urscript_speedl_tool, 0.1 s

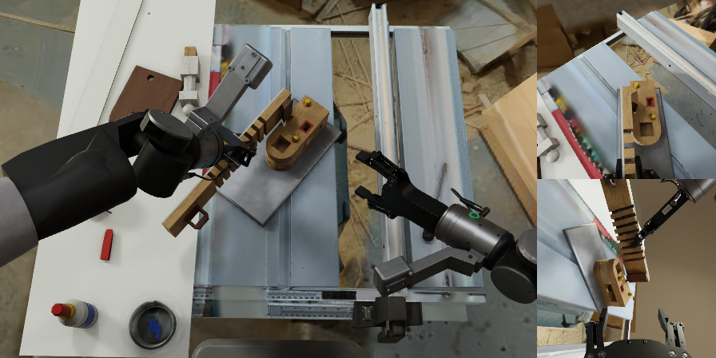R 149 755 265, -69 37 62, -10 -90 43, 69. L -41 793 339, 33 85 41, 77 0 -63, 17. Camera 909, 0 95 33, 100 0 0

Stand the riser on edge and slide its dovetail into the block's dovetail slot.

speedl(in_tool([0.000, 0.000, 0.000, 0.00, 0.00, 0.00]), a=5) # right
rq_move(0) # right
speedl(in_tool([-0.012, -0.003, 0.022, 0.00, 0.00, 0.00]), a=5) # left
rq_move(255) # left
